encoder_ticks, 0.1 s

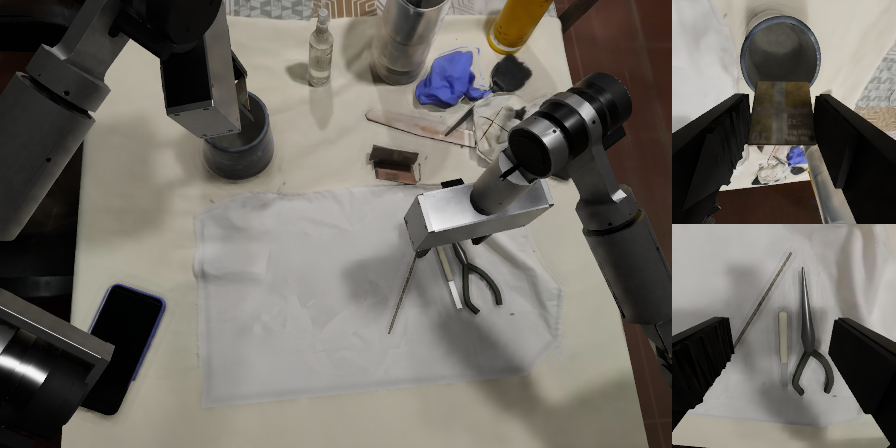R joints 154 -90 -93 -59 21 116 22, 447 -160 61, 0 0 -100, 17 -99 1, 70. L joints 0 100 -80 -30 -28 94 -135, 602 106 184, 17 -19 -97, 98 9 16, 44. Camera 265 49 770, 28 -8 -96, -7 -100 6
3805,1022,985,1374,2282,3364,2296,70,2048,3180,1137,1711,1729,3119,508,44

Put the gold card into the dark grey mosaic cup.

3805,1022,985,1374,2282,3364,2296,70,2042,3185,1189,1745,1736,3094,494,43
